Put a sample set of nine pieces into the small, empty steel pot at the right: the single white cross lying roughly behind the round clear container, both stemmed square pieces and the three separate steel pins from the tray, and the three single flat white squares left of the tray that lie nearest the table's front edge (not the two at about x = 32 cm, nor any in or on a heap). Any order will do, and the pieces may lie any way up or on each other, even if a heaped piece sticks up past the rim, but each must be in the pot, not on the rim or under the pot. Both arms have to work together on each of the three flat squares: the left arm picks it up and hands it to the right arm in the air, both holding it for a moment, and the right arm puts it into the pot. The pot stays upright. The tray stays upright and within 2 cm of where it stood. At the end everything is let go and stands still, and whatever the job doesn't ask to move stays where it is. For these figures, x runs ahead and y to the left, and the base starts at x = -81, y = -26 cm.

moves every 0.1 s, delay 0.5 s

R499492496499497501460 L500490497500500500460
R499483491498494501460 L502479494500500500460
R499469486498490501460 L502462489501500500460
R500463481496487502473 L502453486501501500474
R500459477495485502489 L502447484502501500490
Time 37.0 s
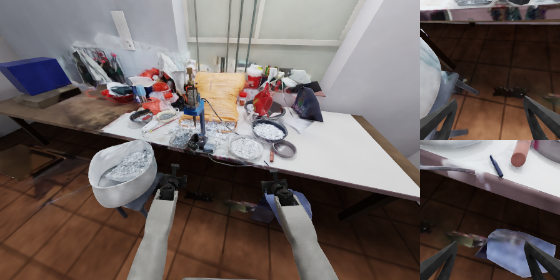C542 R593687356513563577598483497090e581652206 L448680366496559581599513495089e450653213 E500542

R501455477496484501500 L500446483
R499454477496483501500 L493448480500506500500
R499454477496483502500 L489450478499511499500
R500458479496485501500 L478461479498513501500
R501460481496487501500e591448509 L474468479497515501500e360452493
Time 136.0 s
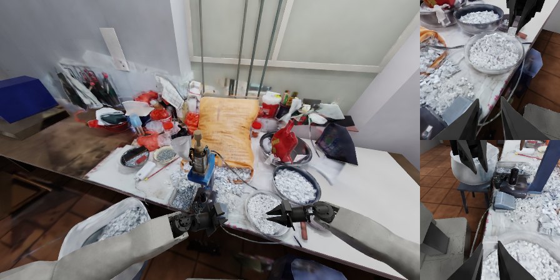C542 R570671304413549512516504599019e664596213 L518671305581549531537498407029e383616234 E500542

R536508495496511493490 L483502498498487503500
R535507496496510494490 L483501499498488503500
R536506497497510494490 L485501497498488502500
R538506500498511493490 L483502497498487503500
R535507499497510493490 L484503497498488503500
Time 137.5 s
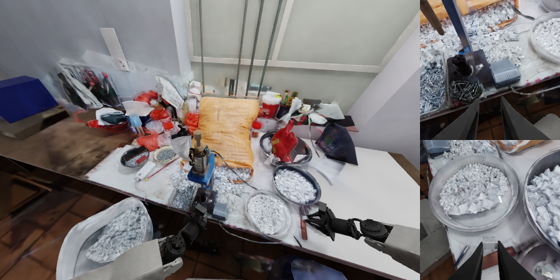C542 R620682304449573545569503573019e674565208 L491674307536562569588503452029e380617215 E500542

R529512515496512496490 L481502496497486502500
R522509515497509497490 L483499499499488502500e516512476
R516505515498507498490 L481500498498487502500e521516468
R514504514498506498490 L476503493497483502500
R510502511499504499490 L471506490496482502500
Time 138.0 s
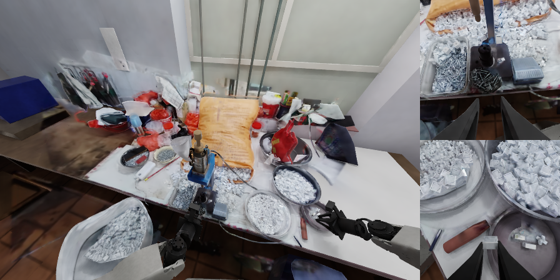C542 R637688306464580547581502559019e674566208 L483675306517566573596506472029e385621208 E500542

R504499506 L468503493496483502500e551525442
R500497502 L473501495497487502500e551523447
R500497502 L472504490496486501500e550519449
R500497502 L466505488496486501500e546514454
R500497501 L462503490497486501500e542510462
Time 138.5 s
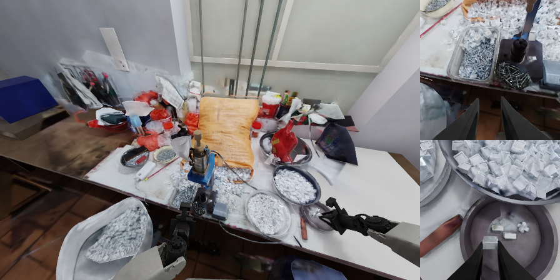C542 R646693312473584547588501548019e673572208 L470676307495568573599511497029e393628196 E500542

R500497501 L464500492498489501500
R499498501 L468500492498493500500
L465497494498495501500e516498480
L473495497499497502500e525503481
L477497495e521500481
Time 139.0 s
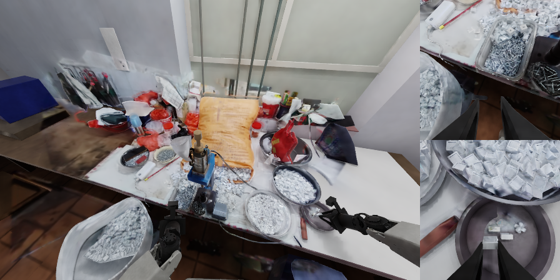C542 R646693312473584547588501548019e673573208 L451675307474569568597516520029e409634178 E500542

L478499492499500496500
L464496493
L470494496e495491491
L477495496e496492490
L474496495500501498500
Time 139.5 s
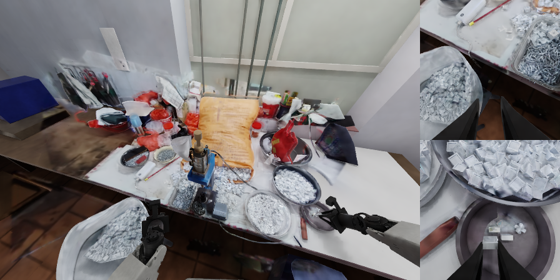C542 R646693312473584547588501548019e673573208 L438674305469570564595517527029e416634169 E500542

L466495493
L471494495
L477496494499502500500
L474497492499503498500
L461495489
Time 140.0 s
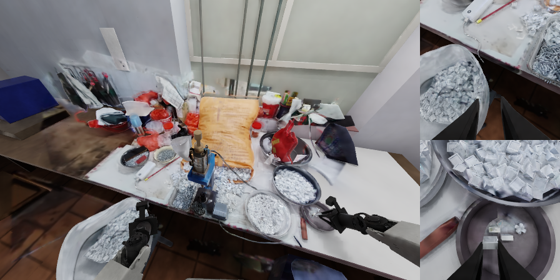C542 R646693312473584547588501548019e673573208 L424673304472572564596513526029e414630164 E500542

L471497492
L479499490498501499500
L476497488498502497500e482476490
L462494485498501500500e482472487
L473497489
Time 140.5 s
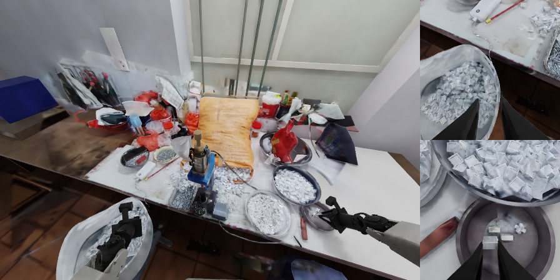C542 R646693312473584547588501548019e673573208 L407669301473571565596514525029e406622159 E500542

L480499486498502499500
L478498483498502497500
L465496478497501499500e502484483
L476499485e509496489
L480500483497500499500
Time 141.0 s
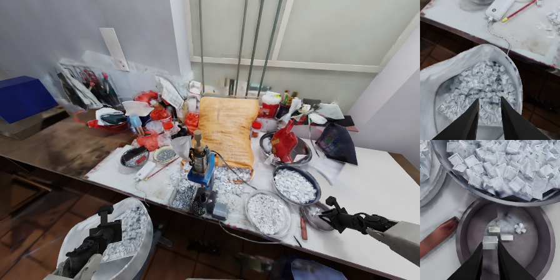C542 R646693312473584547588501548019e673573208 L393667297474573563596515523029e399613155 E500542

L479500479497501497500
L469496474496501499500e507488484
L476499480496501500500e514501489
L482500481497500498500
L481499478498501497500
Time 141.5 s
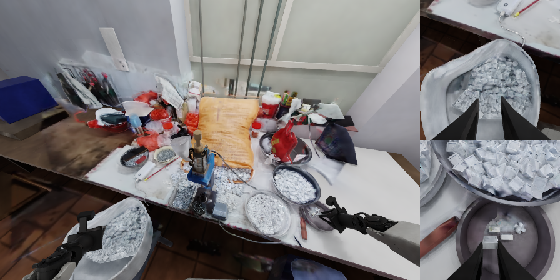C542 R646693312473584547588501548019e673573208 L384667291480575562598510520029e399607149 E500542

L472496472496501499500e518501487
L477499478497499500500e520509492
L483501479498499498500
L482499478497501497500
L472495473496501499500e511502494
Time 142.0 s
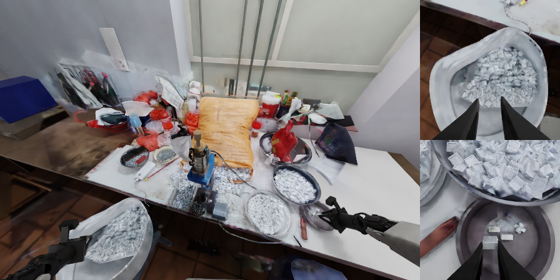C542 R646693312473584547588501548019e673573208 L373665281485579560599507515029e402605144 E500542

L477497480497500500500e513508498
L483501479497499498500
L482499478497501497500
L473495473496501498500e504499498
L476497480e508507501
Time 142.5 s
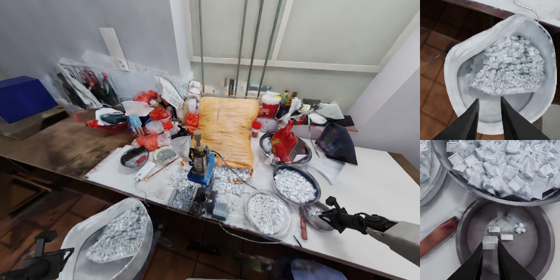C542 R646693312473584547588501548019e673573208 L360663270486582555599508513029e407605140 E500542

L482499482498500498500
L483499479497501497500
L473496472496502498500e499497499
L476496480e503506503
L483498486499500499500
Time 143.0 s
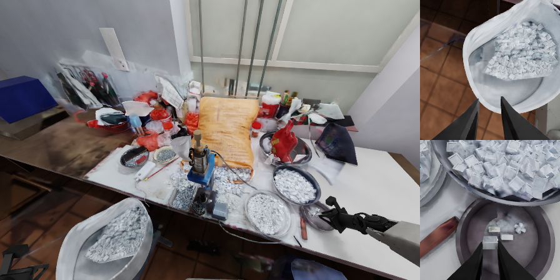C542 R646693312473584547588501548019e673573208 L348662259488586550599507513029e410605138 E500542

L488499487498501498500
L484497484e500502503
L482496485497500500500e502508505
L487496493
L496499497
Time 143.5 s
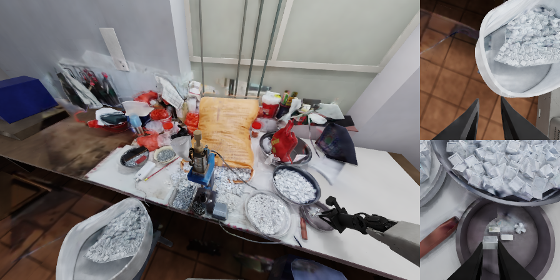C542 R646693312473584547588501548019e673573208 L340662250493588547599502510029e410606138 E500542

L495499495e506511506
L495498494499501500500e507515509
L493498495
L495498497
L494498494499500499500e504510508
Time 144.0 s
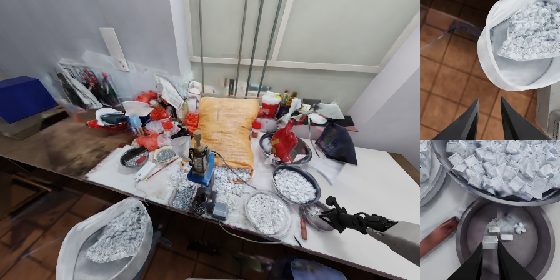C542 R646693312473584547588501548019e673573208 L334661244495589544600501510029e411608140 E500542

L493498494e505514511
L494498499
hold
Le503504504
Le502504503
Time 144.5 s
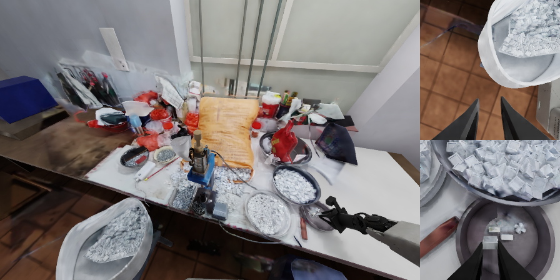C542 R646693312473584547588501548019e673573208 L332661241497591542600500508029e412612142 E500542

hold
hold
L499498501
hold
R502502500
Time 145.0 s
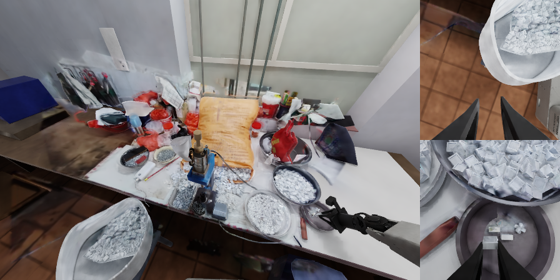C542 R646693312473584547588501548019e673573208 L331661240496591542600500509029e414615144 E500542

R503504500
R503505500
R502506499
R502506499
R503505499
R502506500
R500506500
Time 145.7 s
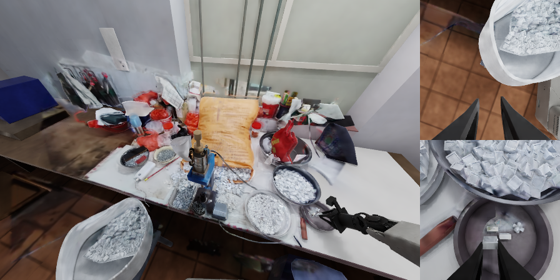C542 R647694312474584547588500548019e673574207 L331661240496590542600500509029e414616145 E500542

R499505500
R499506499
R500507500
R500506500
R499506499
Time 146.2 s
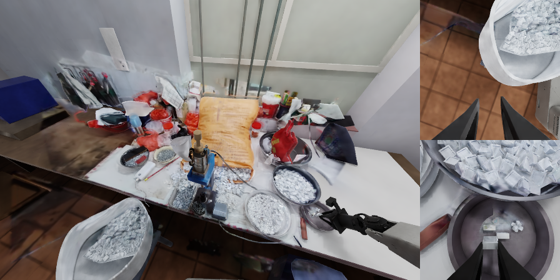C542 R648696312474584548588500548019e672576207 L331661240496590543600500509029e414616145 E500542

R500507499
R500506499
R499505499
R499504499
R501505499
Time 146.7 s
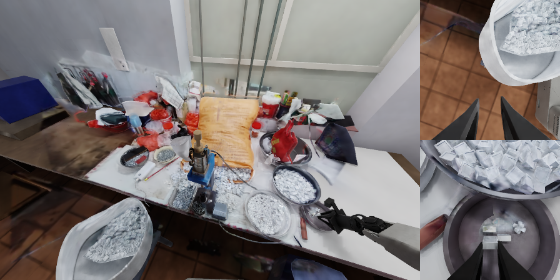C542 R648699312474584548588500548019e671579207 L331661240496590542600500509029e414616145 E500542

R500506499
R500506499
R499505499
R500503499
hold
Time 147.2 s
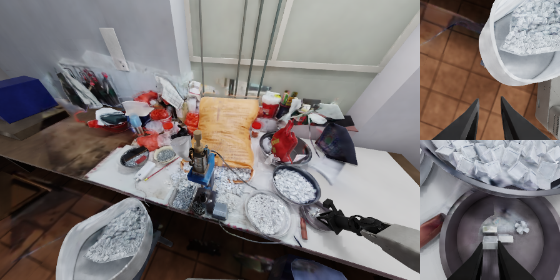C542 R648701312474584548588500548019e670582207 L331661240496590542600500509029e414616145 E500542

hold
hold
R500501500500501500514
R500500500500501500513
R499500499500500500511
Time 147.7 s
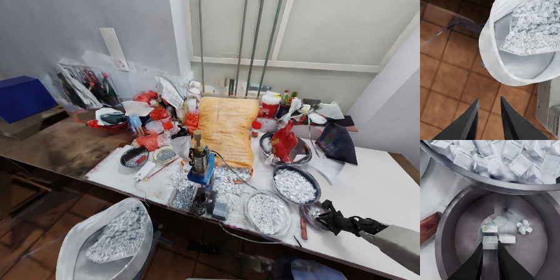C542 R648703312474584548588500547019e670584207 L331661240496590542600500509029e414616145 E500542

hold
hold
hold
hold
hold
hold
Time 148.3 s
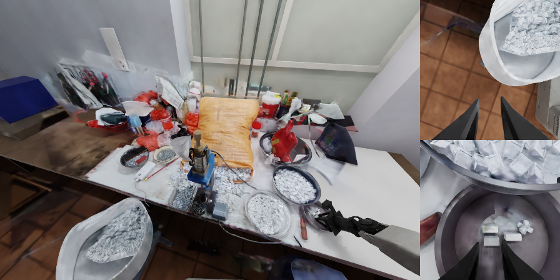C542 R648704312474584548588501548029e670582207 L331661240496590542600500509029e414616145 E500542

R502488497
R503476495
R505464490
R508471494
R508470493
R504477494
R500479490
R504478492
R504485494
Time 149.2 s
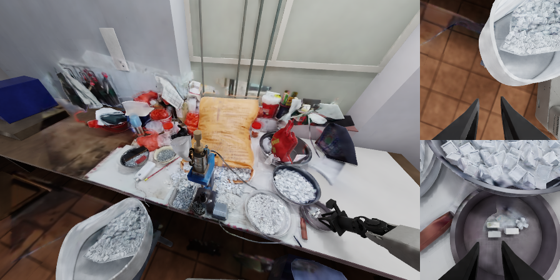C542 R649694310474584548588500548029e673573207 L331661240496590542600500509029e414616145 E500542

R501493496
hold
R498501499
hold
hold
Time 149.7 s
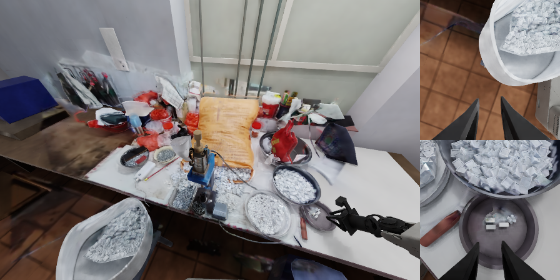C542 R650683308474584548588500548029e675559209 L331661240496590542600500509029e414616145 E500542

hold
hold
hold
B501498495
B501494489
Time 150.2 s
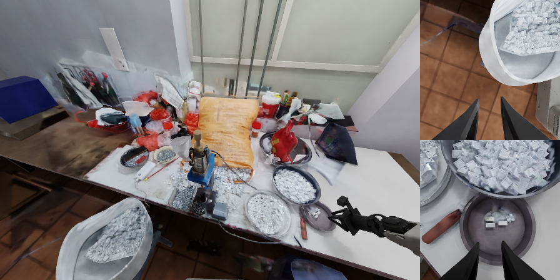C542 R650683308474584548588500548029e676557209 L331661240496590542600500509029e414616145 E500542

B500491484
B500489482
B500488481
B500487481
B500487481
B499487481
B499487481
B499487482
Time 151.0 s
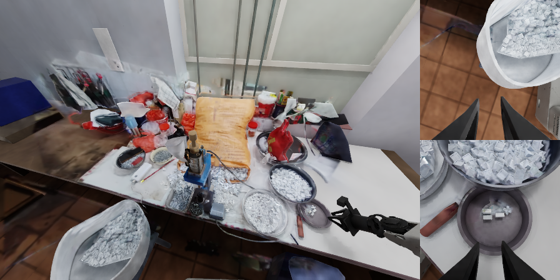C542 R652683306474584548588500547029e676557208 L332661242497590542600500508029e414616146 E500542

B499487482
B499487482
B498487482
B498487481
B498486481
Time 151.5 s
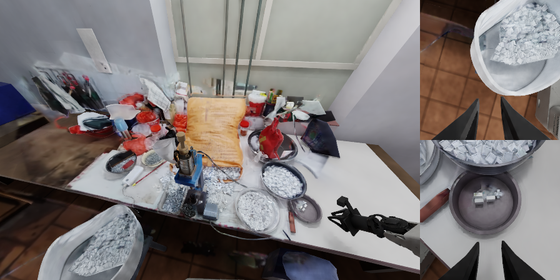C542 R650680305474584548588500547029e675554207 L330658241497590542600500508029e413613145 E500542

B498486481
B499486481
B499487481
B499487482
B499487482
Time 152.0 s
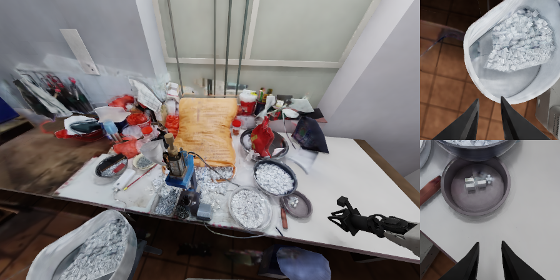C542 R651684300476584549590500545029e674557201 L330662243498590543600500506029e410617145 E500542

B498487482
B498486481
B498487481
B499486481
B499487481
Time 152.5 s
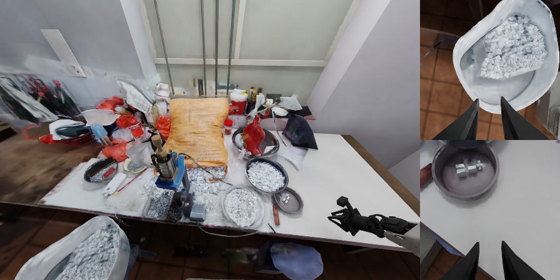C543 R649683305475584549589500546029e673556206 L328660242497590543600500508029e410615145 E500542

B499486482
B499486482
B499486482
B499487481
B498487481
